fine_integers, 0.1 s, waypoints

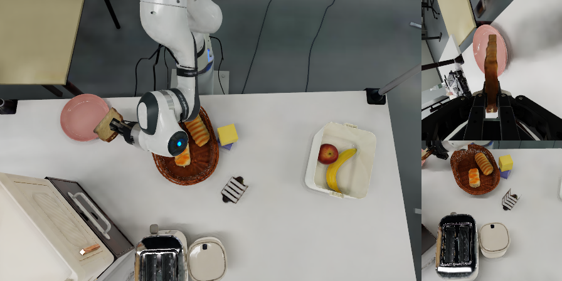R 423 -224 167, -25 -72 -65, 30 58 -76, 15. Camera 658 117 1150, -21 -1 -98, -4 100 0
42314,-22355,16663,-5813,-27053,12657,1470

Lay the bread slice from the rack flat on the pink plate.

38849,-31076,16728,-5774,-27657,12588,16
